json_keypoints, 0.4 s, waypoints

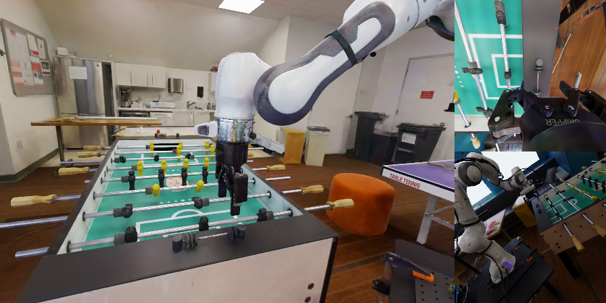R 553 188 215, 0 0 -100, -85 53 0, 88. Camera 263 575 481, 60 -76 -26, -78 -63 6
{"arm": {"points": [552.9, 188.0, 335.1, 598.5, 159.8, 215.0, 506.9, 216.5, 215.2]}}

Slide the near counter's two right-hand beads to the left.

{"arm": {"points": [546.4, 179.1, 308.7, 583.7, 156.1, 188.7, 508.6, 202.3, 188.8]}}
